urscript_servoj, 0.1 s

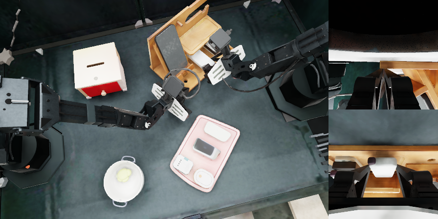R joints -11 -4 59 -85 34 125, 160 -185 38, 62 35 -70, -50 87 -2, 46. L joints -2 32 21 -54 -39 31, 86 -88 23, 48 -79 -39, 85 53 -2, 0. Camera -181 22 665, 32 -3 -95, -22 -97 -5
servoj([-0.1897, -0.0646, 1.0255, -1.4810, 0.5974, 2.1776]) # right
rq_move(42) # right
servoj([-0.0333, 0.5560, 0.3649, -0.9359, -0.6801, 0.5412]) # left
rq_move(255) # left

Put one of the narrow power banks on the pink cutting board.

servoj([-0.0292, -0.1458, 1.0999, -1.3684, 0.6872, 2.1922]) # right
rq_move(89) # right
servoj([-0.0323, 0.5866, 0.3856, -0.9528, -0.6718, 0.5452]) # left
